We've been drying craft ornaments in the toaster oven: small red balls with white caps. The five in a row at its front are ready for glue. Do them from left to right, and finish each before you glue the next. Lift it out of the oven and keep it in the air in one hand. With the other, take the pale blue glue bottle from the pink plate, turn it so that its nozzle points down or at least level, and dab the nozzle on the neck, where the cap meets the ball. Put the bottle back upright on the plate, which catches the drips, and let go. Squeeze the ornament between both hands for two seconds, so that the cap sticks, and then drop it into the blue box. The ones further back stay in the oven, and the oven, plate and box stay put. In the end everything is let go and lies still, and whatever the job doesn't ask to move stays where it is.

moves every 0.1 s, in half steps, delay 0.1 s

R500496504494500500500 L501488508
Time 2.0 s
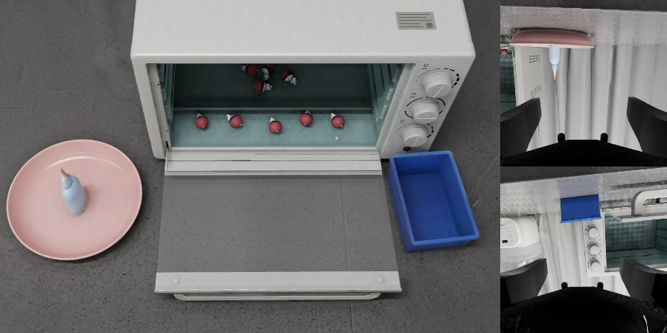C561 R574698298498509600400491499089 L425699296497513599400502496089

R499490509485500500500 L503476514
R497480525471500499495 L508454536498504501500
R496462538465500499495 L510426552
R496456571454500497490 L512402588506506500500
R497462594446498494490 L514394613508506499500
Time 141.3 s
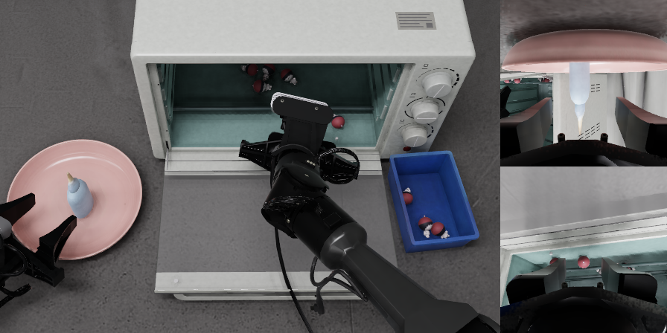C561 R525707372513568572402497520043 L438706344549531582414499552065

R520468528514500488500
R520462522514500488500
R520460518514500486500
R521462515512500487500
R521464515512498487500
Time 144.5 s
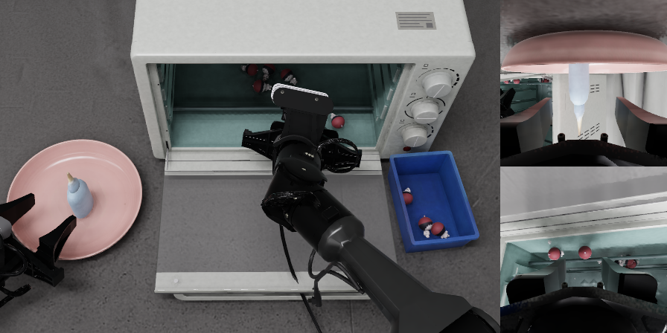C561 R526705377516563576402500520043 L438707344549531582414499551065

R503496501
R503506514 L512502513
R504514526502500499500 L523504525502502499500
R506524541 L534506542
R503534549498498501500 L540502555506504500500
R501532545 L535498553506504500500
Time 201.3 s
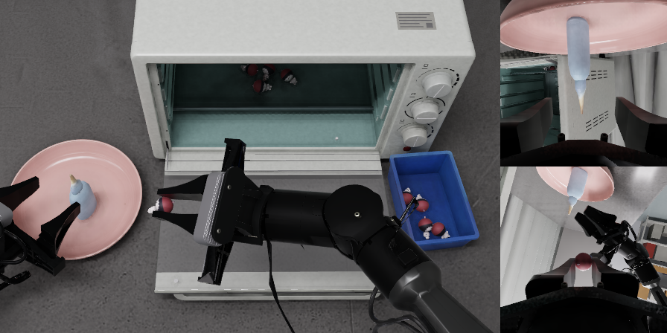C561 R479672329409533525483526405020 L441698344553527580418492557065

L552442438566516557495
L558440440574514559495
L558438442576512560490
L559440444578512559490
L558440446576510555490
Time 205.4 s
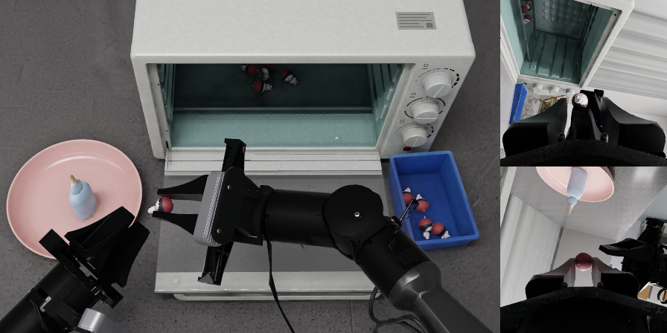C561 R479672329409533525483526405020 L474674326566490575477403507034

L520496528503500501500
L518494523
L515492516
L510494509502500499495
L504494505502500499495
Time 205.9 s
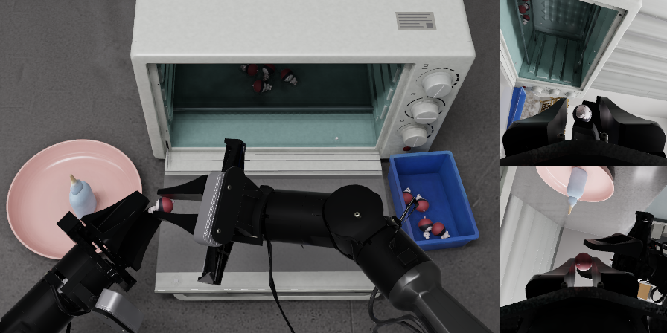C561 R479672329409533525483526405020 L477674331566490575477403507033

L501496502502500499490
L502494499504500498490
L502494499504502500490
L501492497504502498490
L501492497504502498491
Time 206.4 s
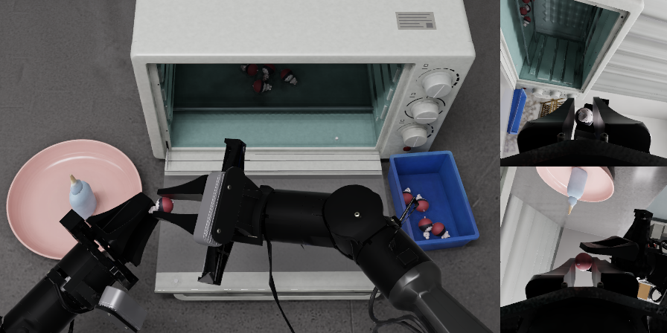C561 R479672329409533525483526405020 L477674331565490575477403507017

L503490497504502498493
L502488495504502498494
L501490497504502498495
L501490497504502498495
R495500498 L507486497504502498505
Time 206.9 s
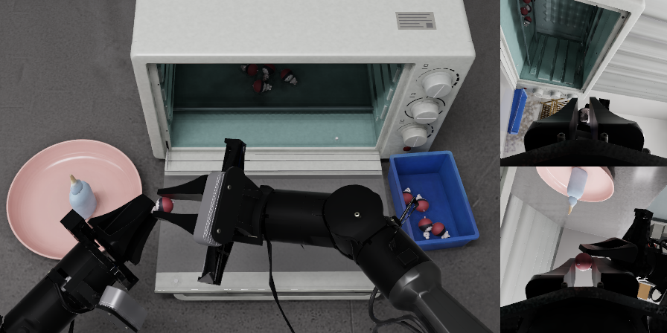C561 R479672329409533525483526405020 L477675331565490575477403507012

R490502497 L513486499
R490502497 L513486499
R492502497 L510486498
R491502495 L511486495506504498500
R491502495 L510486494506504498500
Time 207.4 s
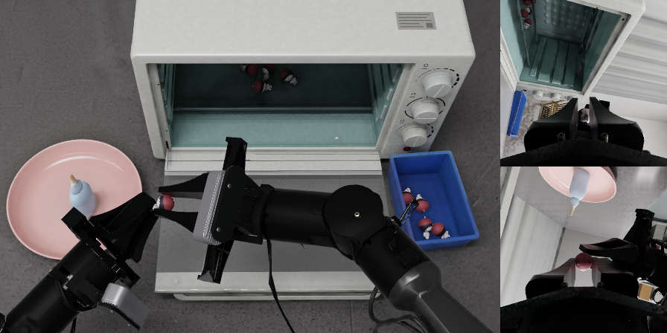C561 R479672330410533527482526405020 L477675332564491576477403507011

R491502495 L510486494506504500500
R491500493 L510484494506506500500
R491500493 L510484492506506498500
R491500493 L510484492506506498500
R493500492 L510484492506506498500
R491500493 L510484492506506498500
R493500492 L510484492506506498500
R493500492 L510484492506506498500
R493500492 L510484492506504498500
R493500492 L510486494504504498500
R493500492 L509486494504504498500
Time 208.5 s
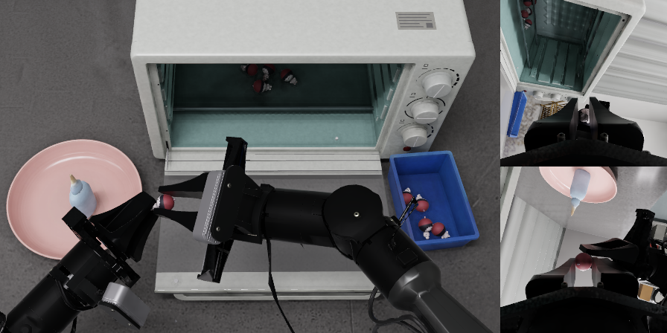C561 R479672330410533527481526405020 L477675333564491576477403507011

R493500492 L509486494504504498500
R493500492 L509486494504504498500
R493500494 L509486494504504498500
R493500494 L508486493504504498500
R493500494 L508486493504504498500
R493500492 L509488494504504498500
R493500492 L509488494506504500500
R493500492 L508486493506504500500
R493500492 L508486493506504500500
R493500492 L508486493506504500500
R493500492 L508486493506504498500
R497496497501498502500 L502492495504502498500
R502492499 L497498497500500500500
R505488502503500503500 L490502497
R507484506 L487508499497498499500
R507484506 L487506499498496501523
R506486504 L489508500497496499523
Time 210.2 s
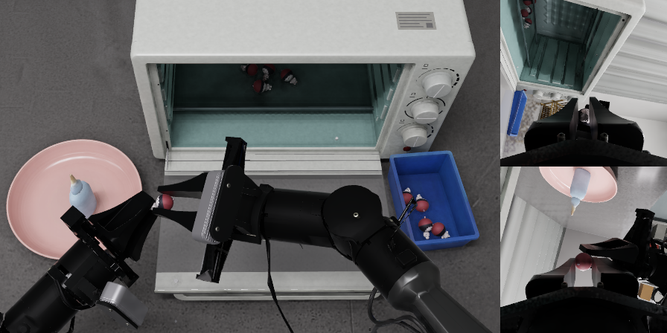C561 R479672330410533527481526405020 L477675333565491576477403507016

R507486506 L489508500496496502513
R507486506 L489510500
R507486506 L488512503496496502500
R507486506 L486514503496494502500
R507486508 L475516491494494500500
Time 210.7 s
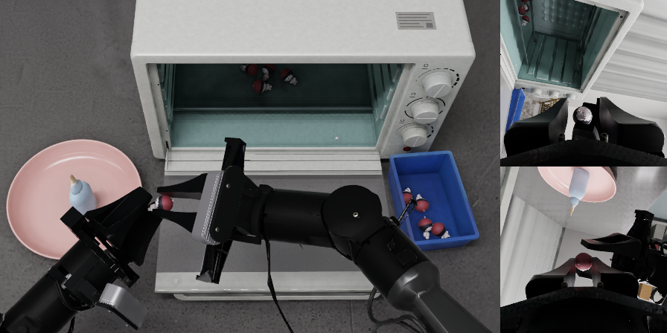C561 R479672330410533527482526405020 L477674332566490575477403507033

R507486508 L464520480494494500500
R507486506 L448524467491494499500
R507486506 L438526460488492496500
R522488512500508500500 L431524468472488483500
R537492517495514498500 L427524480458484472500
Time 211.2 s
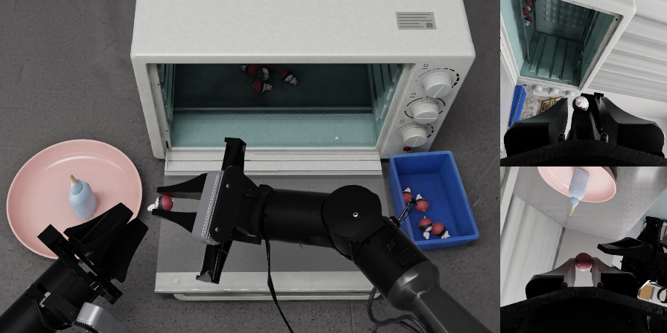C561 R479672330410533527482526405020 L470674325565489575473404509033

R567500531489524494500 L416526495442478459509
R593508542485534489500 L408534503433472452509
R623516553479546485500 L403540507427464443519
R641520559476556484500 L402542508428460439515
R654520565477564486500 L396542510430454435522
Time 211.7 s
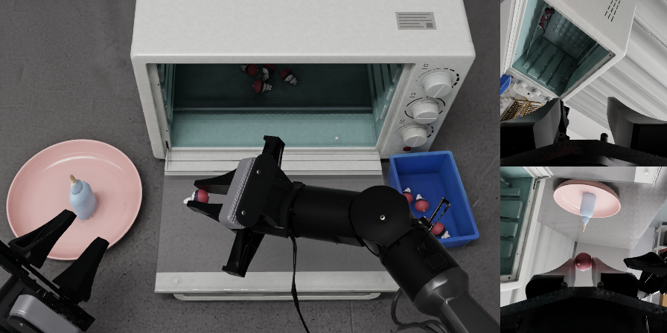C561 R492674334417543536468516407019 L458673322554497584445423533051

R659522567477568486500 L394540511433450432516
R662522568480570489500 L390536510442444431521
R664520569483574490500 L387532509448440431515
R666518568486574493500 L390530506457442438511
R668514568491576493500 L394526504466444443505
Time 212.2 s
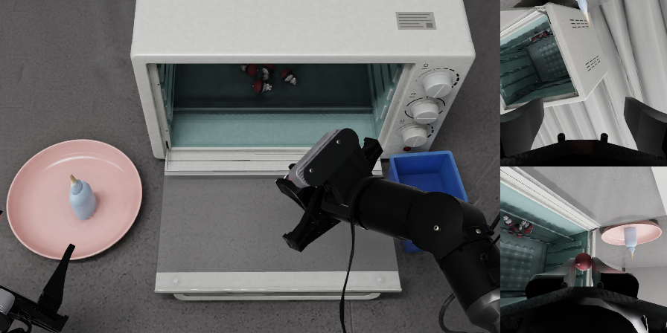C561 R523681344444560557430502429019 L441674322530511595408476532086

R668512568493576494500 L409526505474450457500
R670510567498576494500 L420524505480456467500
R670508567502574495500 L433524506484466483500
R670508567504574494500 L447526507489474494500
R658514565508566493500 L453526506489478500500
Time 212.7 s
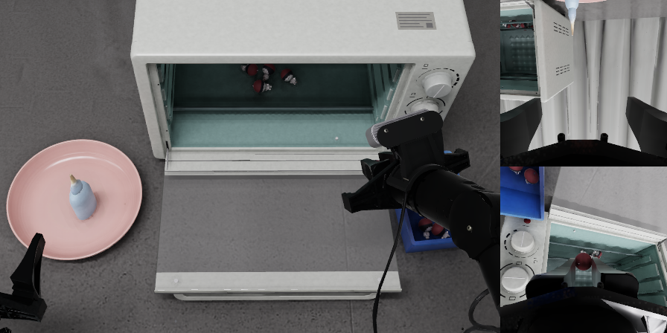C561 R549685352473569567406497465019 L434674321519514597402500519087

R647520563510560492500 L455526505491478504500
R613526553514542492500 L455526507490478502500
R585536543516530491500 L454528508491478504500
R557556533515514490500 L455528507490480502500
R538568530515506490500 L455528507490480502500
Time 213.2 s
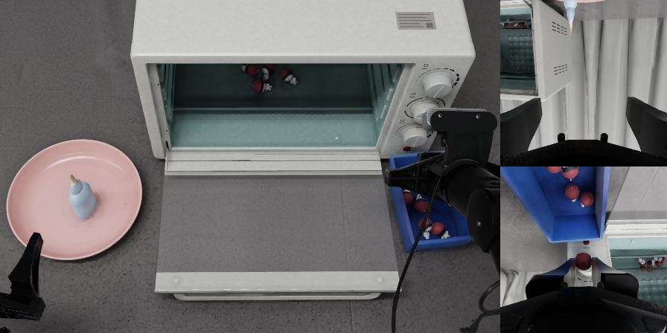C561 R569697358496572569400496499019 L434673321518513597402500518087

R530558527516502487500 L457528507490480502500
R526542526517500489500 L459528506490480502500
R524510527519498488519 L459528506488482503500
R520490528519496488519 L457528507490480502500
R521480526519498488511 L457528507490480502500
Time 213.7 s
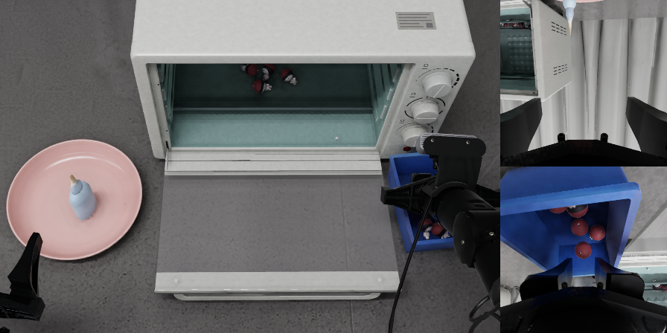C561 R570710358498573568400497500032 L434674321518514597402500518087

R521478524517498489500 L457526507490480502500
R520478522518498491500 L457528507490480502500
R518478523517496489500 L457526507490480502500
R520478522517496489500 L457528507490480502500
R520478522515496490500 L457528507490480502500
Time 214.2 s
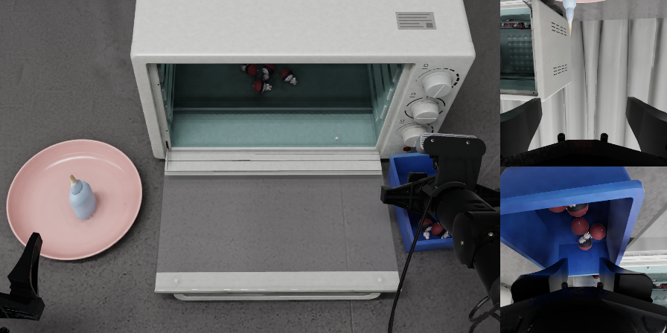C561 R570710359498572569400497501037 L434674321518514597402500518087

R520478522515496490500 L457528507490480502500
R522478521515498490500 L457528507490480502500
R524478521517498489500 L457526507490480502500
R524478521517500489500 L457528507490480502500
R524478522517498489500 L457528507490480502500
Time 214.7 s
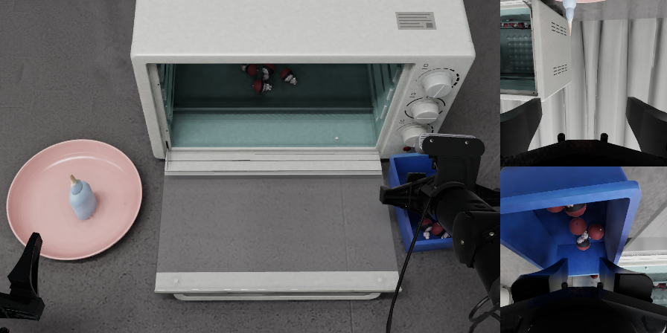C561 R569710359497572569400496500037 L434674321518514597402500518087

R522476523515498490500 L457528507490480502500
R522476521516498487500 L457528507490480502500
R524476522517498489500 L457528507490480502500
R522476523515498490500 L457528507490480502500
R520476522516496487500 L457528507490480502500
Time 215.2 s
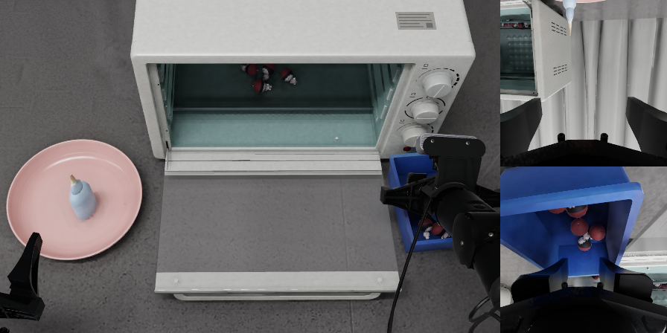C561 R570710359497572569400496500037 L434674321518514597402500518087

R522476521517498489500 L457528507490480502500
R522476523517498489500 L462526507490482502500
R522476521515498490500 L470524506492486501500
R522476521515498490500 L479518502494490500500
R522476521515498490500 L484514502494494500500
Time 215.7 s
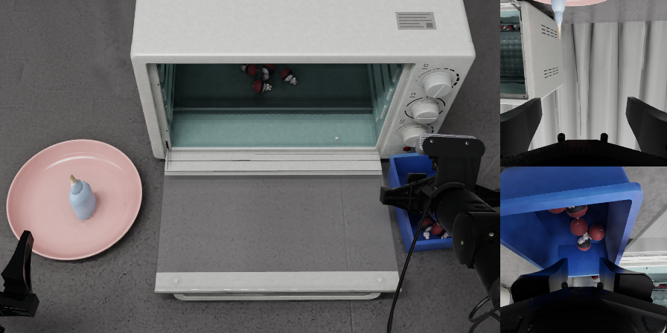C561 R570710359497572569400496500037 L431675322512515598401499513087

R522476523517498489500 L486514502494494500500
R522476523517498489500 L488514503496494500500
R522476523517498489500 L492510501
R522476521515498490500 L490512502496496502500
R522460521515498490500 L490514502494496502500
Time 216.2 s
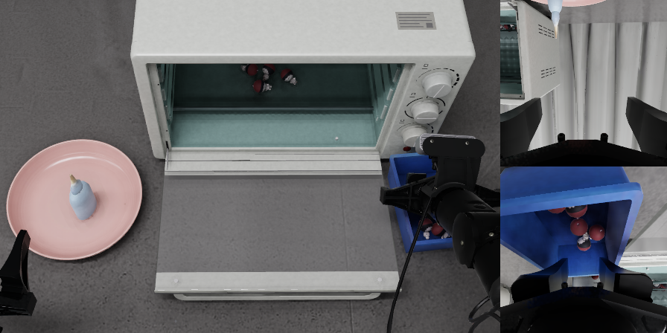C561 R570710359497572569400496500037 L430675322511515598401500511087

R522446521515500490500 L490514502494496502500
R524418521515500490500 L492514501494496502500
R524392521518500491500 L492512501496496502500
R525388503517498489500 L492514501496496502500
R526398485514498488500 L490514502494496502500
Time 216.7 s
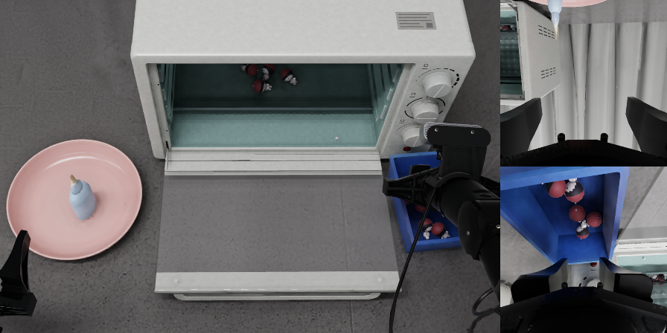C561 R569701358497573568400495500037 L430675322511515598401500511087

R528412447513494488506 L490514502494496502500
R530420419511490489506 L490514502494496500500
R529424395513488488526 L493512503496496502500
R526434384511486489524 L493512503
R525444397513490490527 L490512502496496502500
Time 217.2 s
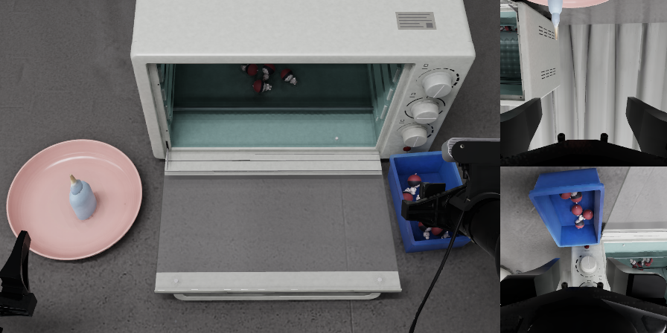C561 R569687341492573568400495494060 L430675322511515598401500511087

R525454414515492490517 L490512502494496500500
R527468444515496490515 L492514501494496500500
R527478465513498488508 L492512501494496502500
R527488491511502489500 L490510502
R527496508509506490500 L490510502496496502500
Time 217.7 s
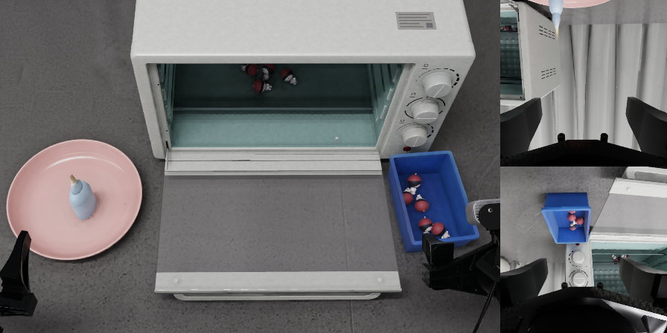C561 R569678321486568572401496484088 L430675322511516598401500511087

R529500518507506491500 L490510502496496502500
R529502523505508491500 L490510502496496502500
R529500523505508491500 L493512503
R529500523505508491500 L493512503
R529500523505506491500 L492510501496496502500
R530500525507506491500 L490512502496496502500
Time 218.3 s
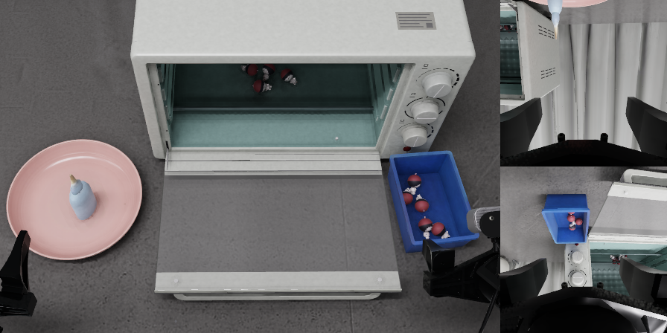C561 R569678321486568572401496484088 L430675322511515598401500511087

R530498525507508491500 L490512502496496502500
R530498525507508491500 L492512501494496502500
R530498525507508491500 L492512501496496502500
R530498525507508491500 L490512502496496500500
R530498525507508491500 L491514504494496502500
R530498525507508491500 L493512503494496500500
R530498525507506491500 L492512501
R530498525507506491500 L492512501
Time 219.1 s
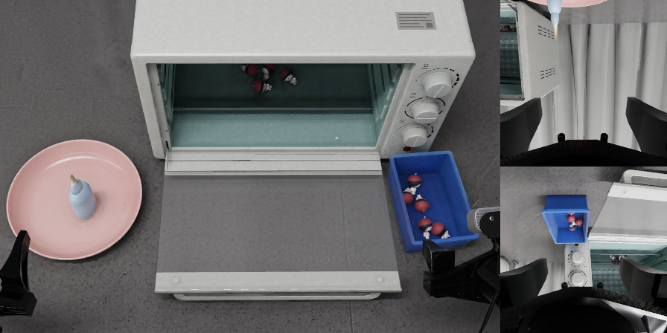C561 R569678321486568572401496484088 L429675322511516598401500511087

R527498524506506493500 L492510501
R522498523506506493500 L491510504
R522498523506506493500 L491510504
R520498522506506493500 L490510502
R520498522506506493500 L490508502
R520500522506506493500 L490508502
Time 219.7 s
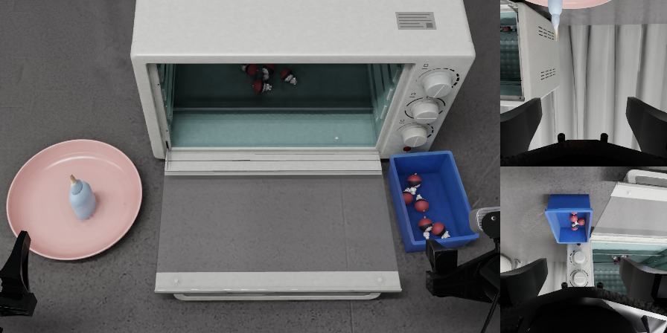C561 R570678321487568572401497485088 L430675322511516598401500511087

R521498524507506495500 L493508503
R520498522507506495500 L493508503
R522500521506506493500 L490508502
R520500522507506495500 L490508502
R520500522507504495500 L488508503
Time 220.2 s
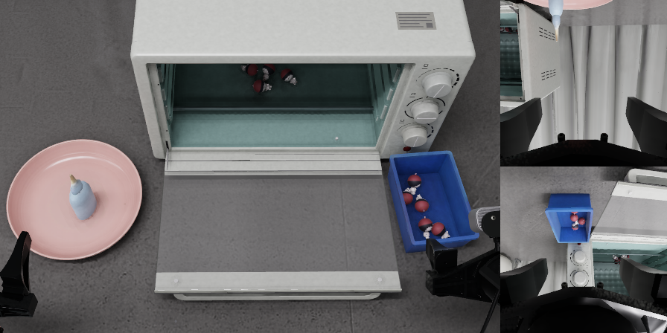C561 R570678321487568572401498485088 L430675322511516598401500511087

R520500522506504493500 L489508505
R521498520504506494500 L491508504
R521498520505506496500 L491508504
R519498520505506496500 L490508502
R519498520504506494500 L490506502
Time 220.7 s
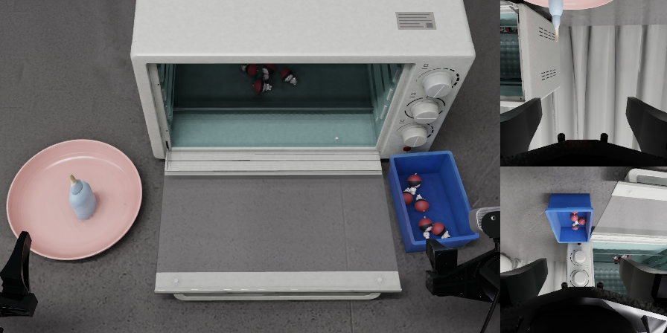C561 R570678321487568572401498485088 L430675322511516598401500511087

R519498520505506496500 L490508502
R519498520505504496500 L490508502
R519498520506504493500 L488508503
R519498520506504493500 L489508505
R519498520504506494500 L491508504
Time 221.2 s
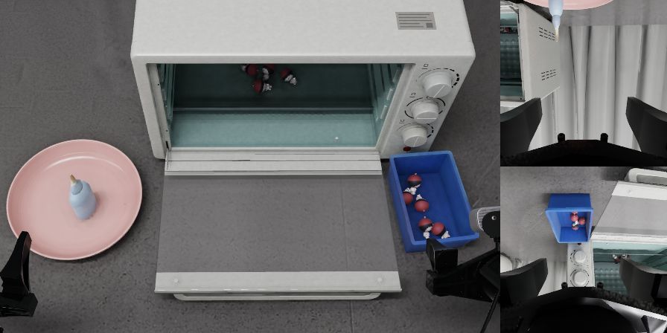C561 R570678321487568572401497485088 L430675322511516598401500511087

R519498520504506494500 L493508503
R519498520504504494500 L490508502
R519498520507504495500 L490508502
R519498520507504495500 L488508503
R520498522505504496500 L488508503
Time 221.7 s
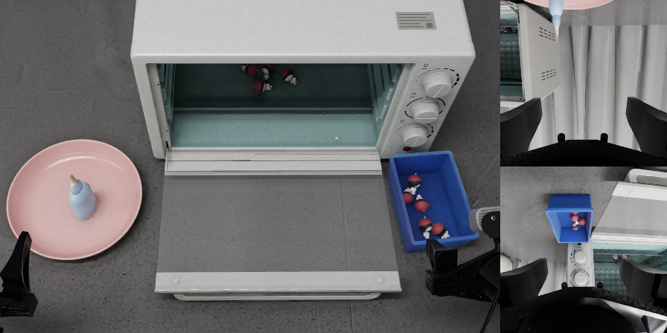C561 R570678321487568572401498485088 L430675322511516598401500511087

R519500520504506494500 L490508502
R521500520504506494500 L491508504
R519500520504506494500 L491508504
R519498520504504494500 L490508502
R519498520505504496500 L490506502
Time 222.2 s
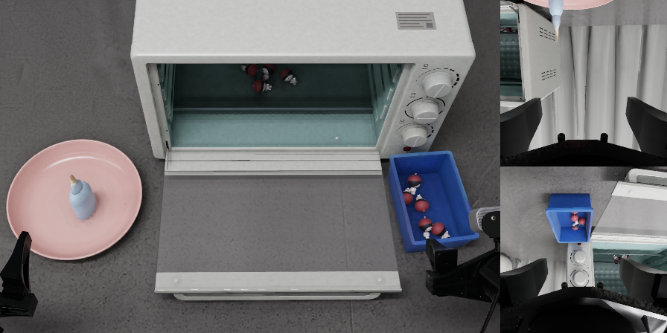C561 R570678321487568572401498485088 L430675322511516598401500511087

R519498520506504493500 L490508502
R519498520504506494500 L491508504
R519498520504506494500 L491508504
R519498520505506496500 L490508502
R519498520505504496500 L488508503
R519498520506504493500 L488508503
